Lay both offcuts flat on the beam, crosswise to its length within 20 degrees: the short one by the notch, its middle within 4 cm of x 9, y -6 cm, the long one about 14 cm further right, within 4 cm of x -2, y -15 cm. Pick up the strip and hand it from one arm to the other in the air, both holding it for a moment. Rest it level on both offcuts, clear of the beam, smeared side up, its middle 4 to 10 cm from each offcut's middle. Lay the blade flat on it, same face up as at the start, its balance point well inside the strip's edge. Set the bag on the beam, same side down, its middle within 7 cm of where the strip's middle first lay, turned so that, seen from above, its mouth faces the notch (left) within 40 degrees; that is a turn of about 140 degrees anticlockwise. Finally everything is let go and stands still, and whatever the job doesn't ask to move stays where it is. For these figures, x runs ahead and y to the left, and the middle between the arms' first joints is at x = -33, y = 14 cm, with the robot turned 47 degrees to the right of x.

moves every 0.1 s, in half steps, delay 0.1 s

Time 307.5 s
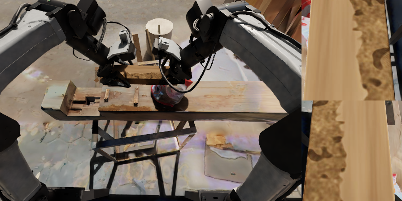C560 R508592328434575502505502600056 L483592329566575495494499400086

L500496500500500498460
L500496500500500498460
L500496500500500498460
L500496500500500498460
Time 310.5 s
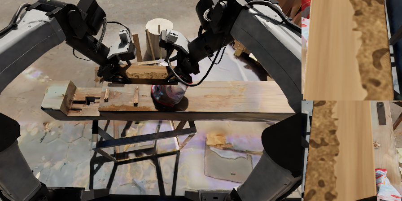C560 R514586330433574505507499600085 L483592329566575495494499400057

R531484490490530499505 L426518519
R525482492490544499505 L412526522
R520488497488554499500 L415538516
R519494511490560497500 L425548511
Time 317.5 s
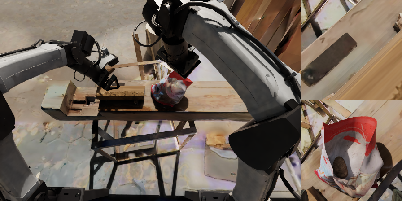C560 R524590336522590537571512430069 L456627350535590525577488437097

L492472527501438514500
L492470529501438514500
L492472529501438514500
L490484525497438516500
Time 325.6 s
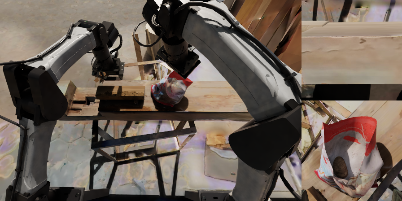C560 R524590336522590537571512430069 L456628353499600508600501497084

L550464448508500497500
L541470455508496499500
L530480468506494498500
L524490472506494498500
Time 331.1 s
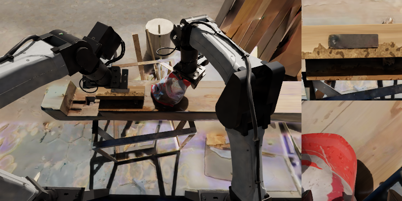C560 R539622342519598498571485431062 L463603330500591541600501498097

R501522492490500499500
R499516492492500501500 L502504500
R499514492492500501500 L500504500
R499514492492500501500 L500504500
R499514492492500501500 L502504500
R500514494492500499500 L502504498
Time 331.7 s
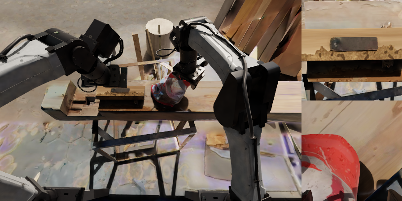C560 R539623341519598496571484431062 L463602330500591542600501498097

R500512496494500500500 L502504498
R500506498 L500504500
L500504500
R500496502 L500504500
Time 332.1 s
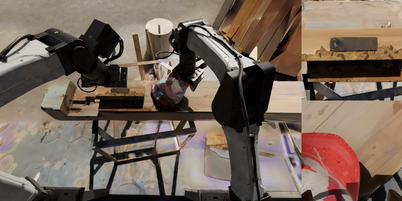C560 R539625340519598493571481432062 L463602330500591542600501498097

R500496502 L502504498
R500496502 L502504498
L502504498
hold
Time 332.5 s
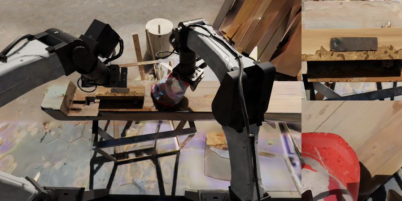C560 R539625341519598493571481432062 L463602330500591542600501498097

R500498500500500500460
R500498500500500500460
R500498500500502500460
R500500502502502500476
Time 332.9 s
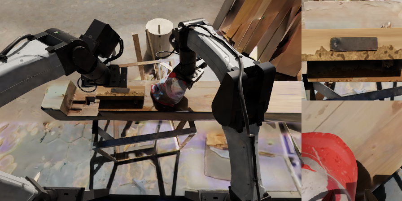C560 R539625340519598493571481432024 L463602330500591542600501498097

R500500502502500500477
R500500502502500500477
hold
R512472507506490500490
R521446512510478503490
R535442521510464503490
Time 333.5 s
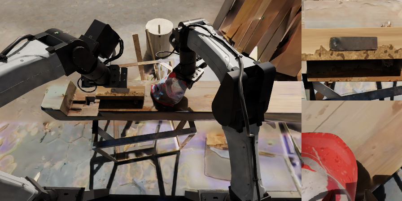C560 R540625341519598493573481434024 L463603330500591542600501498097

R544438525510452501490
R544438529508444501490
R542444531508440499490
R538452531508438499490
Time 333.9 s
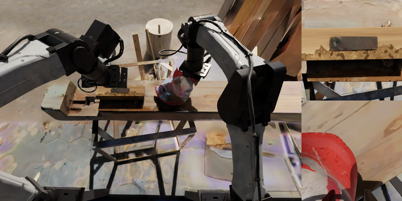C560 R547621344518598497586483451024 L463603330500591541600501498097

R536462525504436496490
R534464527506434498490
R534464529506434498490
R532464528508436499490
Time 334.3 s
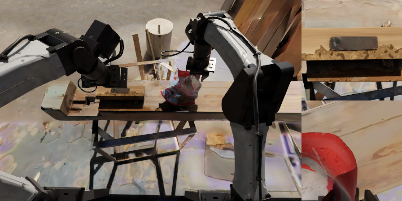C560 R552621347518598500596482478024 L463603330500591541600501498097

R530464528508436499490
R528464526510436501490
R526464526510434501490
R524466524510434501490
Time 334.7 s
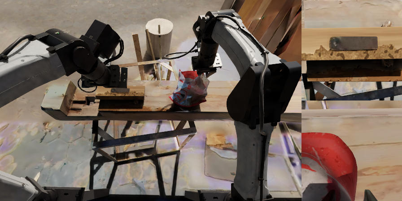C560 R558620350517598504598482506024 L463603330500591541600501498097

R518466525510434503490
R514468523510436503490
R512468523510436505490
R513468519510436505490
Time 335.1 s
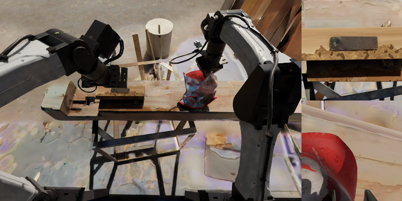C560 R563620353515598509593483534024 L463603330500591541600501498097

R513466519510434505490
R511466515510434505490
R509466515510434505490
R507466511510434505490
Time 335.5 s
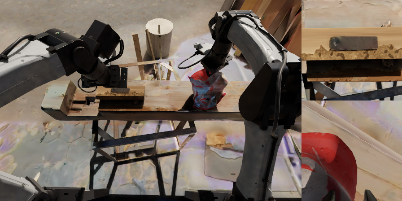C560 R567620355511599512579484559024 L463603330500591541600501498097

R505468510510434505490
R504468506510436505490
R502468506510436505490
R500470502510436505490
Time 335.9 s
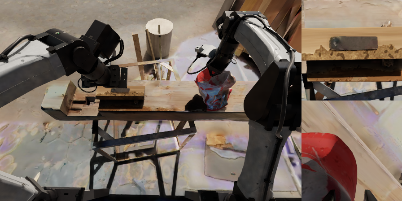C560 R569621356506599513560486579024 L463603330500591541600501498097

R498470502510434505490
R498474496510434505490
R496478494512434505490
R495482492512436505490
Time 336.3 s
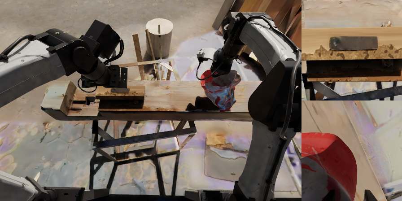C560 R571622355501599513538488592024 L463603330500591541600501498097

R494482496512436505490
R492482503512444505490
R490484503512454505490
R490488501510466505490
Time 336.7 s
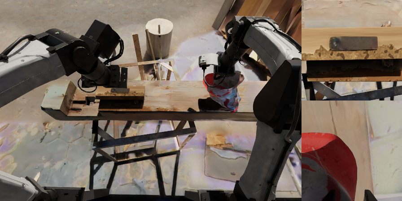C560 R572623353496599513513488598024 L463603330500591541600501498097

R490490499510476505490
R492486501510482505490
R494484504510486505490
R494490506510488505490
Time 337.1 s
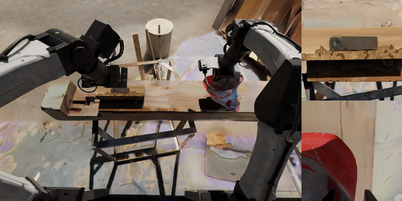C560 R571625353494599512501488599024 L463603330500591541600501498097

R494494506510490505490
R494494504508492505490
R494494506508494505490
R494494506506496504490
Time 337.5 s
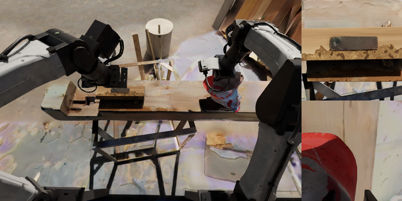C560 R571625352493599513499487599024 L463603330500591541600501498097

R494494506506496504490
R494494506506496504490
R494494506506496504490
R494494506506496504490
R494494506506498504490
R494494506506498504490
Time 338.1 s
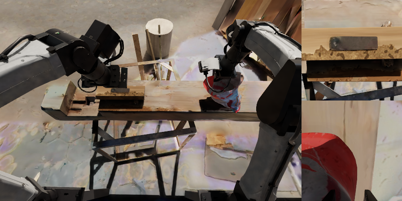C560 R571625352493599513498486599024 L463603330500591541600501498097

R494494506
R494496506
R496496502
hold
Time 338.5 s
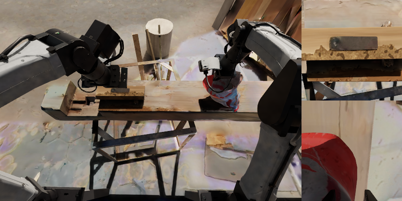C560 R571625353490598516497483599024 L463603330500591541600501498097

R500498494
R500498494
R500498494
R502498496
R502498498
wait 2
R502498498
R502498498
R502498498498502498540
R502498498498502498540
